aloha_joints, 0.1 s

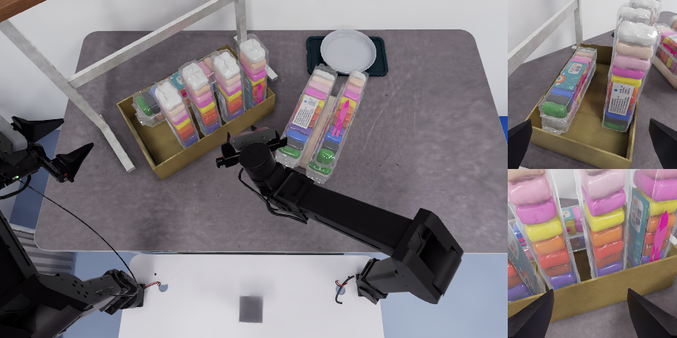R joints 51 91 56 11 26 19, 360 6 185, 86 33 -39, 31 -94 -12, 60. L joints 41 79 78 -67 67 67, 314 348 298, 69 -60 -40, -65 -76 0, 88. Camera 10 -20 868, 35 0 -94, -4 -100 -1
[0.712, 1.372, 1.363, -1.165, 1.169, 1.161, 1.00, 0.894, 1.592, 0.980, 0.194, 0.460, 0.326, 0.68]

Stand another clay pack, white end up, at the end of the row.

[0.712, 1.372, 1.363, -1.165, 1.169, 1.161, 1.00, 0.752, 1.560, 1.142, -0.246, 0.366, 0.469, 0.74]
